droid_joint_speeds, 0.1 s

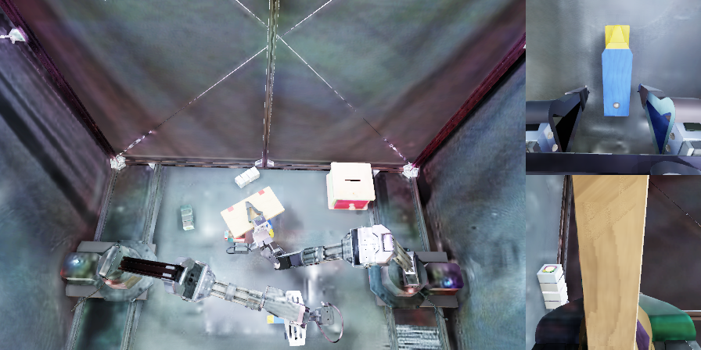R joints -2 32 15 -116 68 53, 202 58 149, 85 52 -1, 0 1 100, 15. L joints -14 55 -50 0 84 -19, -143 -89 37, 0 -1 -100, 100 7 0, 59. Camera -226 22 1221, 45 -1 -89, 2 -100 2

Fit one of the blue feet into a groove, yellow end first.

[0.00, 0.00, 0.00, 0.00, 0.00, 0.00, 1.00, 0.00, 0.01, 0.02, 0.00, 0.01, 0.00, 0.23]
